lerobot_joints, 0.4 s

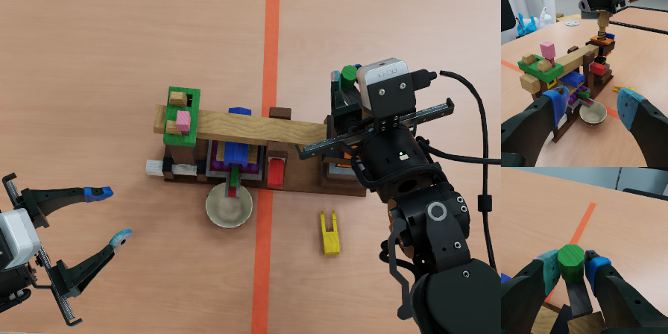R joints -2 17 -16 101 16 2 -21, 359 -92 211, 88 32 -34, 34 -94 -1, 17. L joints 14 -66 38 85 -20 -24 -56, 202 151 202, 49 -87 -10, -87 -49 -4, 40. Camera 44 4 914, 29 1 -96, 3 -100 0
{"right_j1.pos": -1.5, "right_j2.pos": 17.2, "right_j3.pos": -16.2, "right_j4.pos": 100.5, "right_j5.pos": 16.5, "right_j6.pos": 1.5, "right_j7.pos": -21.2, "right_grip.pos": 18, "left_j1.pos": 14.3, "left_j2.pos": -66.4, "left_j3.pos": 37.8, "left_j4.pos": 84.6, "left_j5.pos": -20.1, "left_j6.pos": -23.5, "left_j7.pos": -55.7, "left_grip.pos": 43}

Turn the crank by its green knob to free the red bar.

{"right_j1.pos": -0.6, "right_j2.pos": 18.9, "right_j3.pos": -14.4, "right_j4.pos": 98.9, "right_j5.pos": 18.4, "right_j6.pos": 3.6, "right_j7.pos": -20.2, "right_grip.pos": 15, "left_j1.pos": 14.3, "left_j2.pos": -66.4, "left_j3.pos": 37.8, "left_j4.pos": 84.6, "left_j5.pos": -20.1, "left_j6.pos": -23.5, "left_j7.pos": -55.7, "left_grip.pos": 43}
